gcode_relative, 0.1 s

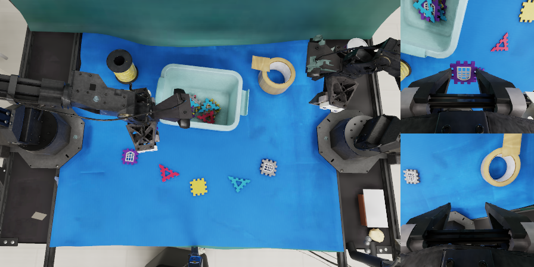R 104 -294 190, 4 22 -97, 98 -18 0, 60. L 3 140 151, 2 -6 -100, -99 -16 -1, 44. Camera -158 20 819, 21 -2 -98, 1 -100 2

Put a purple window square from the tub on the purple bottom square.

T1 G91 G1 X0.0 Y0.0 Z0.0 A0.0 B0.0 C0.0 S60.6
T2 G91 G1 X-11.1 Y18.3 Z-11.6 A0.0 B-0.1 C-2.5 S37.2
